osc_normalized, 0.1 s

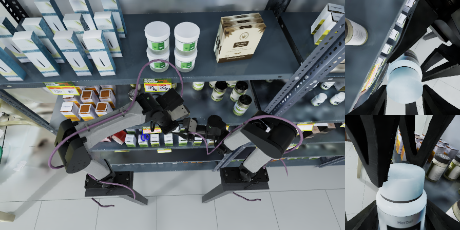R 198 -3 128, 27 95 -16, 94 -23 24, 45. L 191 19 173, 17 -28 -94, -88 -47 -2, 38. Camera -158 25 905, 48 -2 -88, -4 -100 0

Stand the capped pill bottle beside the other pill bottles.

[0.003, -0.002, -0.001, 0.000, -0.001, -0.007, 0.29, 0.006, 0.001, 0.001, 0.027, -0.054, -0.175, 0.46]
